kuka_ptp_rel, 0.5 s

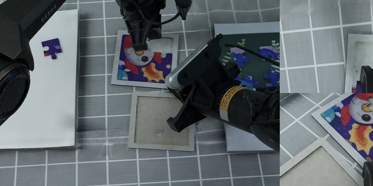R joints 37 113 -37 -17 -31 9, 319 -28 16, 54 55 -64, 71 -70 -1, 0. L joints -29 129 -111 -16 65 69, 412 6 48, 3 -29 -96, -100 4 -4, 7. Camera -25 19 711, 43 2 -90, 1 -100 -2

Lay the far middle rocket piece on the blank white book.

L: PTP_REL {A1 7.98, A2 -8.10, A3 12.70, A4 -1.54, A5 -2.55, A6 7.72}
L: GRIP(2.3)
